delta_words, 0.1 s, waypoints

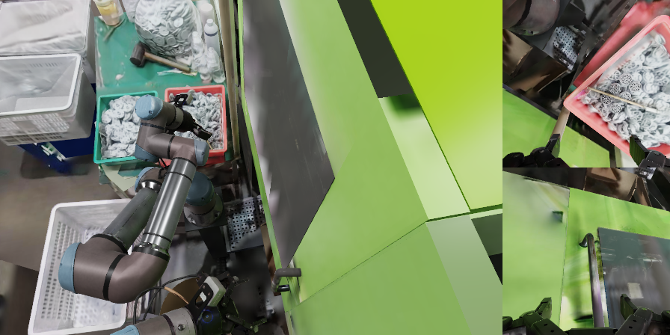R 11 839 73, 79 51 34, -40 0 92, 88. L -184 1109 694, 40 87 30, -72 9 69, 88. Camera 1318, 0 90 43, 100 0 0

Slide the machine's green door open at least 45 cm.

R left 13 up 11 away 28 tipaway 1 ccw 2 L left 48 down 53 away 28 tipnear 3 ccw 4 tipleft 9
